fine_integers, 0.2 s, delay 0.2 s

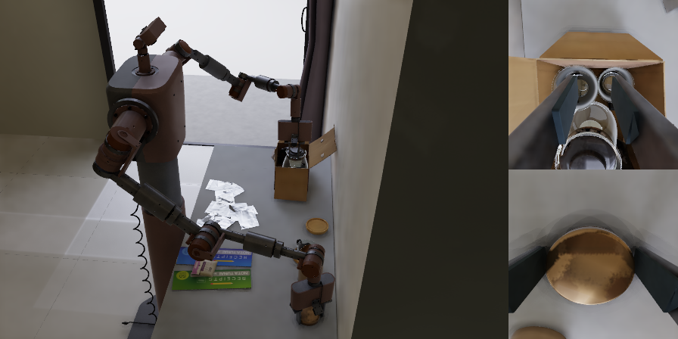R 609 -455 17, 0 0 -100, -88 -47 0, 77. L 523 289 166, 2 -29 -96, -100 -1 -2, 29. Camera 534 -1562 1356, -8 82 -56, 99 10 0
60932,-45508,1695,26902,-16126,14,7671,52332,28899,16647,20734,-20664,3337,2886

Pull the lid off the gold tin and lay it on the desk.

60689,-45506,1456,26904,-16069,-64,6589,52710,31642,16114,20832,-21090,2698,2914
